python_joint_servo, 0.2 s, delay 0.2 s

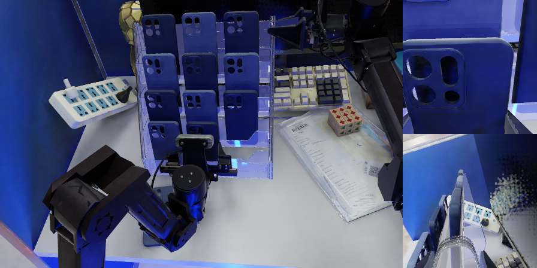R joints 10 167 179 3 -76 31, 578 -32 302, 6 100 5, 95 -5 -30, 41. L joints -33 115 37 72 -29 -3, 430 130 94, 99 -5 -12, -5 -100 -2, 71. Camera -121 2 766, 65 15 -74, 9 -99 -12
right.servo_j([0.181, 2.917, 3.126, 0.055, -1.331, 0.536])
right.gripper.move(0.041)
left.servo_j([-0.571, 2.007, 0.637, 1.251, -0.512, -0.046])
left.gripper.move(0.071)

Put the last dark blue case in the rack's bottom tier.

right.gripper.move(0.026)
left.servo_j([-0.567, 2.013, 0.637, 1.244, -0.510, -0.053])
left.gripper.move(0.086)
